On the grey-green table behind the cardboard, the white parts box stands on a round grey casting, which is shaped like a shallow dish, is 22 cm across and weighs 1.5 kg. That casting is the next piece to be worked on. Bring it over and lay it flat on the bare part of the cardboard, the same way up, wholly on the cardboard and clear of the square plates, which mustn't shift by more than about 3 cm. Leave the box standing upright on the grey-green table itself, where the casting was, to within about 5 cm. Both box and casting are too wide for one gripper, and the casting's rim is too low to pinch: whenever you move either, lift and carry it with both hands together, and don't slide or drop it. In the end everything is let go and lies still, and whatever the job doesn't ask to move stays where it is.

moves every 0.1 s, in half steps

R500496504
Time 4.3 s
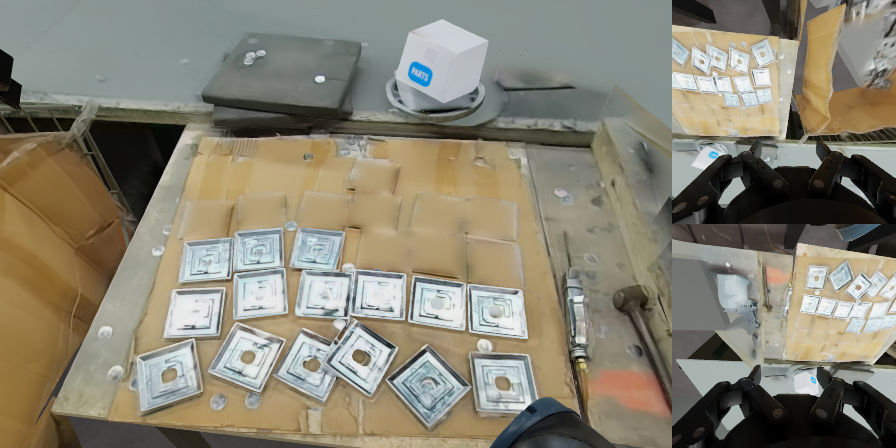C550 R593573347500588548400499502088 L408570350500587549400499503087

R504488518502498502500
R509476539502496504500
R514464563505492507500
R516454585505490509500
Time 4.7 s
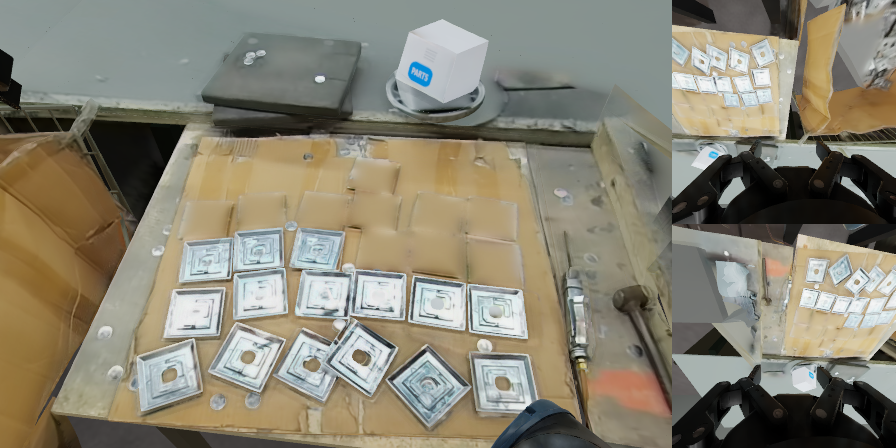C550 R595568354496587550400496499088 L408570350500587549400499503087

R521448606507486511500
R522448628508486513500
R522452648508484517500
R520460667508482519500
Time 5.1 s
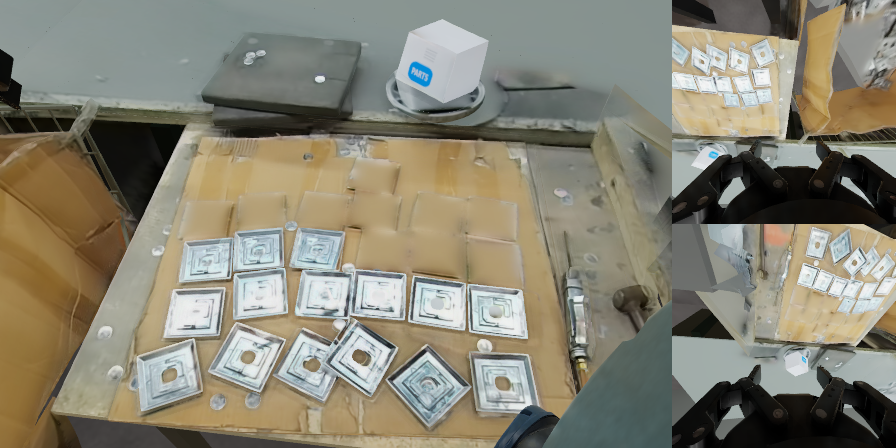C550 R598559378483583553401487489088 L408570350500587549400499503087

R516472683508480519500
R510488696508480519500
R501506707507480521500
R490526713507480523500
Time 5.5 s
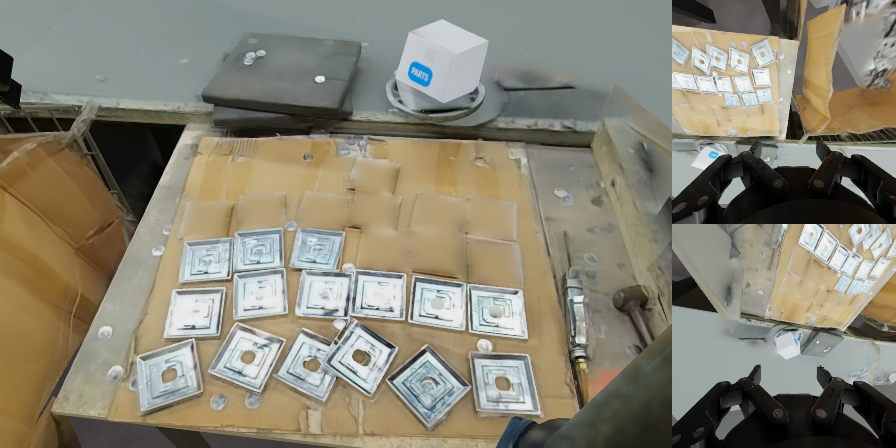C550 R600557414466577554406475476088 L408570350500587549400499503087

R478548716507480523500
R463568714507478523500
R450588705505478524500
R435604693505478524500
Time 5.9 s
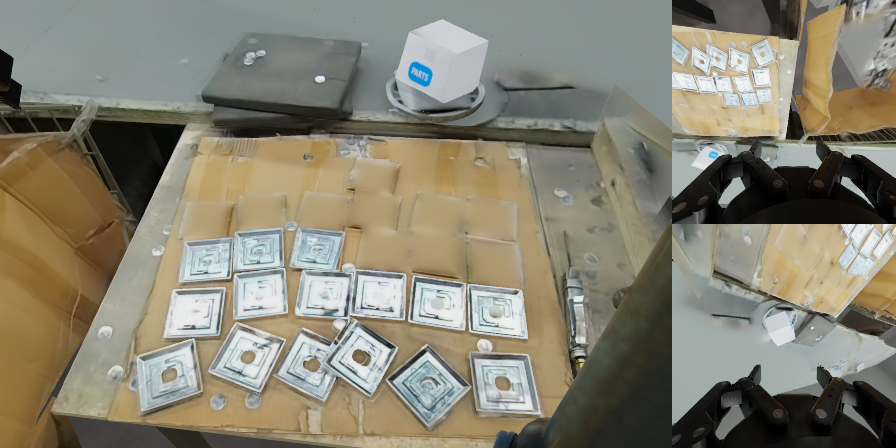C550 R593570452448569551415463462088 L408570350500587549400499503087

R423618677503480522500
R414628657503482522500
R410632636500482520500
R407634616500484520500
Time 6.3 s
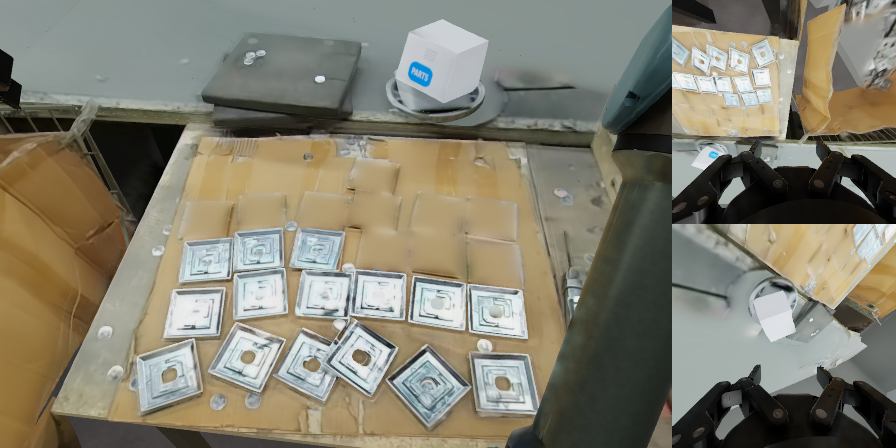C550 R580590478435561546424454454088 L408570350500587549400499503087

R407628596500484518500
R412622575500488516500
R422606556501488512500
R434588540501492510500
